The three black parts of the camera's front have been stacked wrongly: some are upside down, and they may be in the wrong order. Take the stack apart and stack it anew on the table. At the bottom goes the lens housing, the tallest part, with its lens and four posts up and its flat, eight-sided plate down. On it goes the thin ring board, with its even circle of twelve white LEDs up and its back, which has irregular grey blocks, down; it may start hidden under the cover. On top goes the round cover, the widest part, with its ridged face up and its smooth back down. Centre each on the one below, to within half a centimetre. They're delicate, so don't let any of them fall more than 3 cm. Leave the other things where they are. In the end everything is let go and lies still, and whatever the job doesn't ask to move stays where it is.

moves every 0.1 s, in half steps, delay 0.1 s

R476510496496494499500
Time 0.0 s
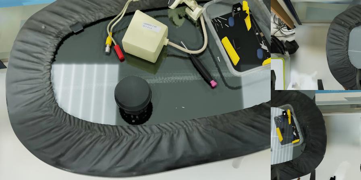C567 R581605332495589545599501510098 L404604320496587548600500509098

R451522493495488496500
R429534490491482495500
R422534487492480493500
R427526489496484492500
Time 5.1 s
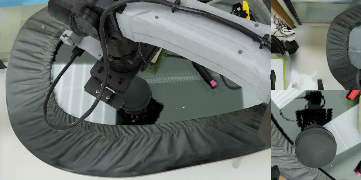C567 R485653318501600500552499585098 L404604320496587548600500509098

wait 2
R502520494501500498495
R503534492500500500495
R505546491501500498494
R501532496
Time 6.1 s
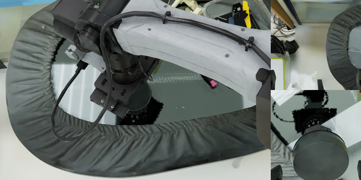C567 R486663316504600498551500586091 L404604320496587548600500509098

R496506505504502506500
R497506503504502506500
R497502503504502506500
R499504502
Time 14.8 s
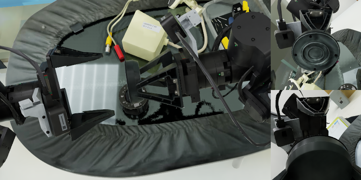C567 R488636311401503484492573567062 L478638310598502519513568428098

R503504510504500506500 L505490498509506499500
R503508510 L504492499506506500500
R503508510 L504494499504504499500
R501510509 L504494499
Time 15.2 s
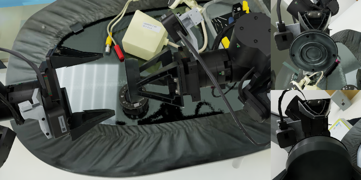C567 R488635311401502484490573568062 L479637310598501518512570430098

R501510509 L504494499
R501510509 L504494499
R501510509 L504496499
R501510509 L504496499
R501510509 L504496499
R501510509 L504496499
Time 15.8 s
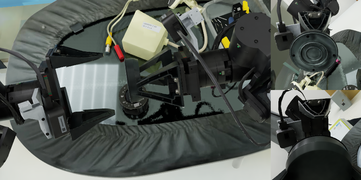C567 R488636311401502484490573568062 L479637310598501518512570430098

R502508507 L504496499
R502504505 L504496499
L504496501
L504496501
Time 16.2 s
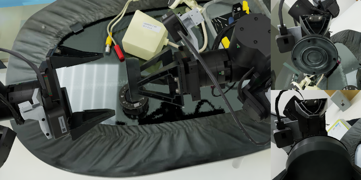C567 R488636312401501484490572569062 L479637310598501518512570430098

L504496501
L504496501
L502496501
hold
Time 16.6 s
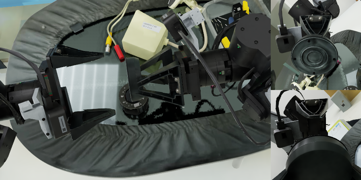C567 R489637312401501484490572569062 L479636310598500517512571430098

hold
hold
hold
L520502505500502500495
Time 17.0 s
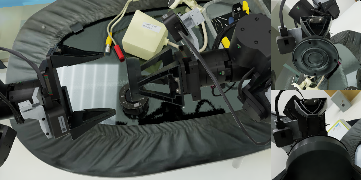C567 R489637312401501484490572569062 L479636310599500517512571430098

L533502509500502500495
L540502512500500500494
L526500516
L520500516500492500500
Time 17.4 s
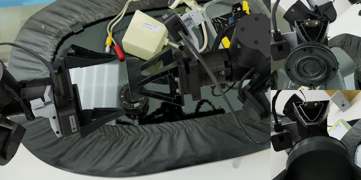C567 R489637312401501484490572569062 L485637310599500512508570430091

L518500515500492500500
L519500513500494500500
L518500515500494500500
L516500514500494500500
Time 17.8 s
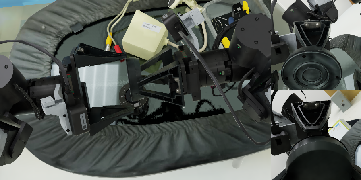C567 R489637312401501484490572569062 L488637310599500513509571430091

L515500512500494500500
R499500502 L511502510500494500500
L511502512500494500500
L507502511500494500500
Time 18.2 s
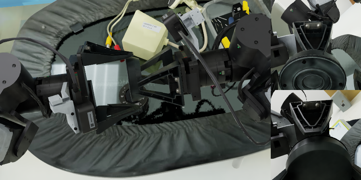C567 R489637312401501485490572569062 L490637311599501513509570430091

L503498510500494500500
L499498508
L500498506
L500498506
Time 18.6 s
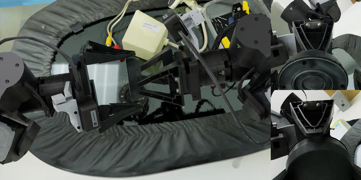C567 R489637312401501485490572569062 L491637311599501514509570430091

L500498506
L500498506
L501498504
L500498506
L499498504
L499498504
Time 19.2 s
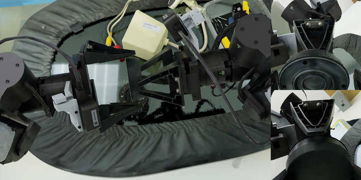C567 R489637312401501484490572569062 L491637312599501514510570430091

hold
hold
hold
hold
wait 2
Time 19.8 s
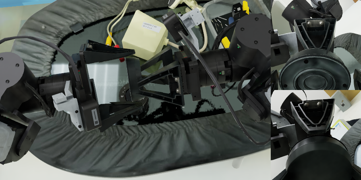C567 R489637312401501484490572569062 L491637312599501515510570430091

L500498500500500500495
L500498500500500500495
L501498498500500500494
L501498498500500500494
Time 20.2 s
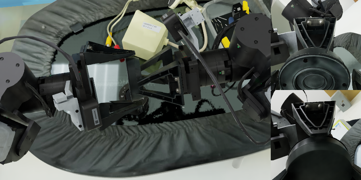C567 R488637312401501484490572569062 L491637312599501516511570429085

L501496498503500499494
L501496498503500499494
L501496498503500499494
L499496497503502499494
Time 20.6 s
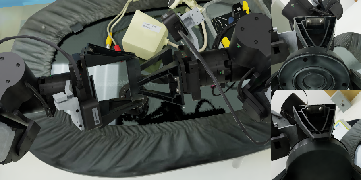C567 R488637312401501484490572569062 L491637313599501516511570429077

L499496496503502499494
L499496496503502499494
L501496498503500499494
L501496498503500499494
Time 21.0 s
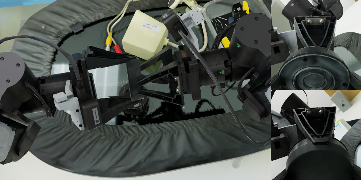C567 R488637312401501484490572569062 L491637313599501516511570429068

L501496498503502499494
L499496496503502499494
L499496496503502499494
L499496497503502499494
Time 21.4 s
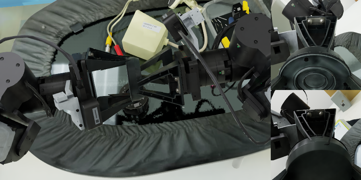C567 R488637312401501484490572569062 L491637313599501517511570429063

L499496497503500499495
L501496498503500499495
L501496498503500499507
L499496496
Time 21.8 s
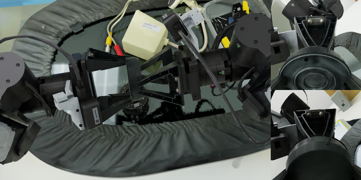C567 R488637312401501484490572569062 L491637313599501517511570429062

L499496496
L499496496
L499496496
L499496496
L499496496
L499496496
L499496496
L499496496
L499496497
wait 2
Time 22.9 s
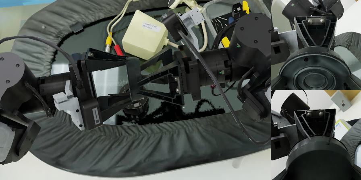C567 R488637312401501484490572569062 L490637313599501517511570430062

hold
R500500500500502500522
R501500498500500500522
R501500498500500500513
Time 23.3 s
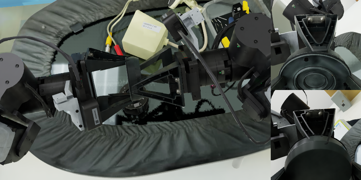C567 R488637312401501484490572569083 L490636313599500517512571431062

L501506498
L500508500
L500508500
R515500501500500500515 L494506500
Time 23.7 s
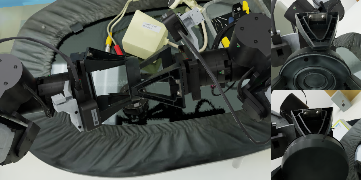C567 R488637312401501484490572569084 L490636312599499517512572431062

R529500502500500500515 L488506498
R545504505503498492508 L475514500488496511500
R554506498505496487500 L464520504483490519500
R544508488509490475500 L462530510475484529500
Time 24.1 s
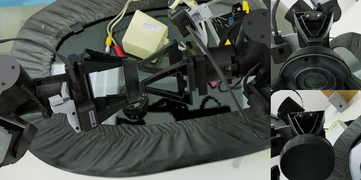C567 R494637316401503487493571570097 L488635312598501519512572431062

R532516482511486468500 L466550513464480536500
R518528479510484459500 L468568518456478542500
R516538480507484456500 L466572524454474545500
R519548475504486453500 L464570523454472547500
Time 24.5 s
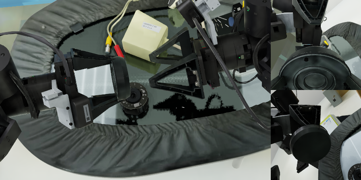C567 R496635316403519483499564577097 L483638314595518527509564424062

R520552473505488451500 L462568518454472547500
R521548471507488450500 L460566516455472548500
R520542473509488450500 L457564513455472548500
R517542470509486450500 L457560508455474548500
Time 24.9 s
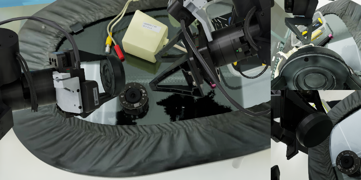C567 R497639317410539483509558581097 L479644318584542534508551414062

R517546470507486450500 L457556508458474547500
R518548472505488449500 L458556506458474547500
R519546475505488449500 L458560504458474547500
R521542478507488450500 L457560502456474546500
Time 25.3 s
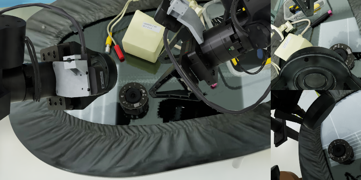C567 R498642316421559482517548586097 L474649321569563536511540409062

R520538479509488450500 L457556502456472546500
R520536479509490450500 L457552502456472546500
R520536479509490450500 L456550499456472546500
R522534480509490450500 L454550499456472546500
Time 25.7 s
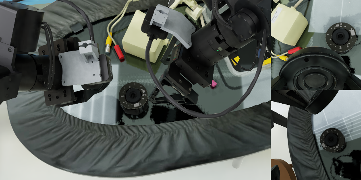C567 R498645315436575484521537590097 L469655323550581531516527405062

R523534483509490450500 L453548496457470544500
R525534483507490450500 L453548494457470544500
R525532483509490450500 L452546492457470544500
R527530484509490450500 L452546492456472546500
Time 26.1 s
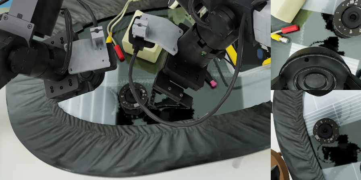C567 R499649315454588488524525594097 L464660326530593522525515404062

R529528483510490448500 L451544489456472546500
R529526485508492452500 L454550486459474543500
R529524485507492456500 L458550481463476538500
R529522485505494462500 L461548478467480533500
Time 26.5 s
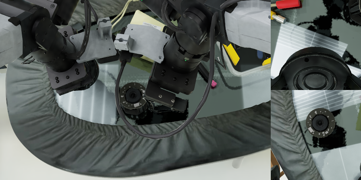C567 R499651315472596493523514596097 L460667328511599511534506406062

R526516486502496469500 L469534479474486525500
R522514485501496473500 L479528482481490519500
R520512486500498475500 L485524482485494512500
R518512485500498475500 L489526483486496510500
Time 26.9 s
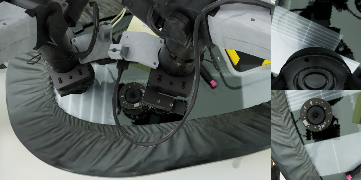C567 R501653315483598497522507597097 L457671328503600506539504408062

R517512483500498477500 L491528482487498508500
R519512483500498477500 L490532481487500508500
R519510483497498478500 L490530480487500508500
R518510485500498475500 L489530477487500508500
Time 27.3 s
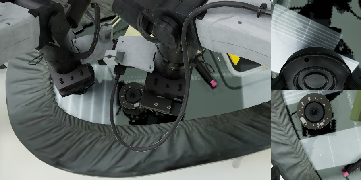C567 R501654315490599499521503598097 L457672328502600505540504408062

R519512483502496471500 L489530477487500508500
R517510483500498475500 L489526477487500508500
R519508481497500480500 L489524477485500507500
R521506484495502485500 L490522475485500507500
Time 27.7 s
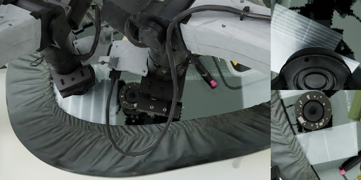C567 R500655315496600502519499598097 L457674329502600506540504408062

R520504486496502488500 L490522475485500507500
R516504484495500490500 L490520475485500507500
R516504484495500490500 L490520475485500507500
R516504484495500490500 L490520475485500507500
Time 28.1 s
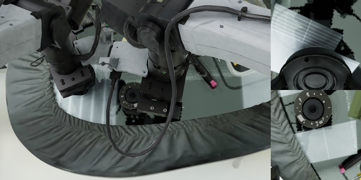C567 R501655315497600502519499598097 L457674329502600506540504408062

R516504484495500490500 L490520475485500507500
R514504484495500490500 L490520475485500507500
R514504484494500492500 L490516480487500506500
R514504484493500491500 L493506483492500506500
R514504484493500491500 L495500490
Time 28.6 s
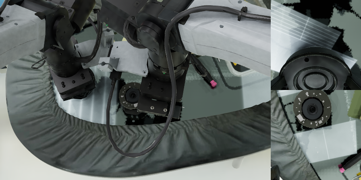C567 R501655315497600502519498598097 L457676327500600501540501408063

R514504484494500492500 L496500492
R514504484495502490500 L496500494
R514504484495502490500 L496500494
R514504484494500492500 L498500495
R514504484494500492500 L498500495
R514504484494500492500 L498500495
R514504484494500492500 L498500495
R514504484494500492500 L496500494
R514504484494500492500 L497500497
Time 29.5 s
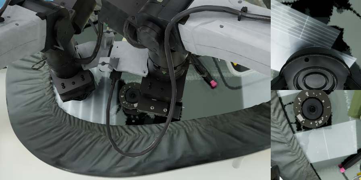C567 R501655315497600502519499598097 L457676326499600501540501408063

R514504484494500492500
R511504487494500492500
R508504490496500494500
R505504493
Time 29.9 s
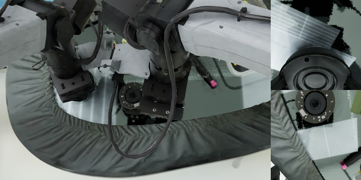C567 R503655314500600500519500598097 L456676326499600500540500408063

R501502496
R501502496
R499502496
R499502497
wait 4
L500500500501500498528
L499500502501500498528
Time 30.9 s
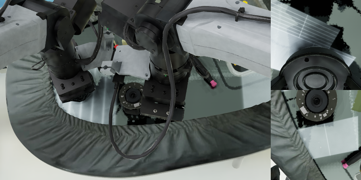C567 R503655313501600499519500598097 L456676326499600500540500408073

L500500500501500498516
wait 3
L502482501
L502464501
L498436499503502497509
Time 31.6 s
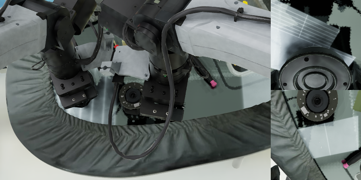C567 R503655313501600499519501598097 L456676325498600499540500408089

L494412500506502494509
L494422498506504494505
R479500505 L475426491515510482500
R457498508 L457438483521518471500
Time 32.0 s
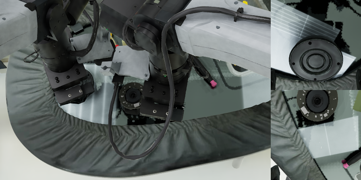C567 R502655313502600499519501598097 L456666326501600502539502408097

R438496512 L441442475527524465500
R442498509 L447444481532528463500
R465498503 L476458496528528468500
R478500501 L487468500525530471500
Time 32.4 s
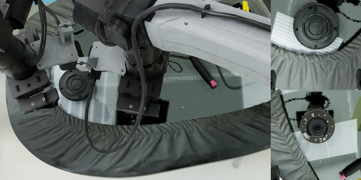C567 R491655316500600500518500598097 L443658321515598512535506407097

R483500500 L492474499522528474500
R480500503 L489474494522526474500
R480504502 L489470496523522476500
R490504499 L498474499521520482500
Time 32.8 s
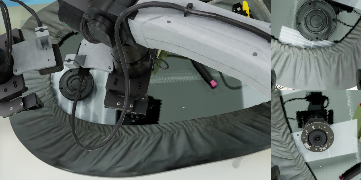C567 R488655316500600500519500598097 L440656320526595516528509405097

R494508498 L503478499519518483500
R498510499 L503480499516516484500
R496514501 L499480497516514484500
R493516502 L496478499516514484500
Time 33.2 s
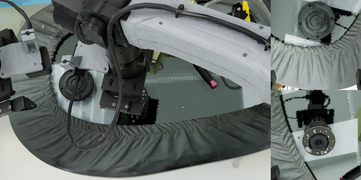C567 R487656316502600499519500598097 L438655320532593519524512404097

R491516501 L497478497516514484500
R490512503 L501482496515512488500
R492506504 L506486494512510491500
R492504504 L510488495509508493500
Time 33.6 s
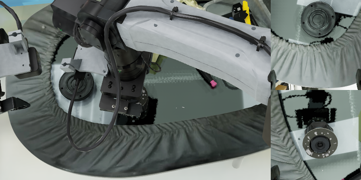C567 R487658316503600498519501598097 L436653319536591522522514403097

R494502504 L509488499509506493500
R494502504 L509488499508506494500
R494502504 L507490498508506494500
R494502504 L507490498508504494500
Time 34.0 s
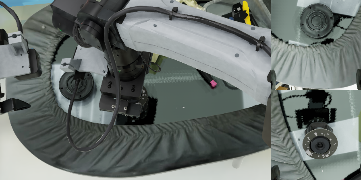C567 R487658316503600498519501598097 L437653319537590522521515403097

R494502504 L507490498508504494500
R494502504 L507490498508504494500
R494502504 L506488500508504494500
R495502502 L506488500508504494500
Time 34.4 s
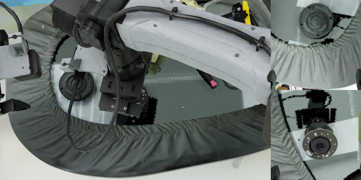C567 R486658316502600499519501598097 L437653319537590521521514403097

R497502503 L506488500508504494500
L506488500508504494500
L506488500508504494500
L506490502506504496500
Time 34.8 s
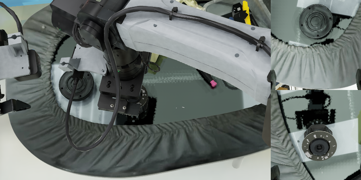C567 R486658316502600499519501598097 L437653319538590522521515403097

L506494502505502498500
L503498503
hold
hold
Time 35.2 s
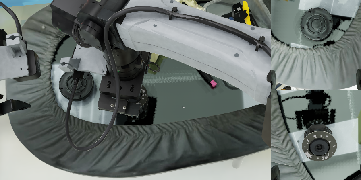C567 R486658316502600499519501598097 L437652319539589523520517403097

hold
R502516501500500500495
R502530501500500500495
R504530499500500500494
R504532499500500500494
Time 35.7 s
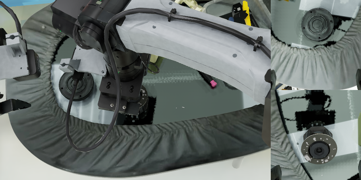C567 R486661316502600499519501598091 L437652319539589524520517404097

R501530503500500500494
R501528503500500500494
R503522503500500500494
R506524500500500500494
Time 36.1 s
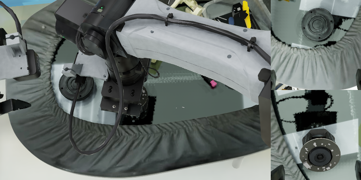C567 R485664317501600500519500598083 L437652319539589524520518404097

R506524500499500497494
R506526500499500497495
R506522502
R508520501
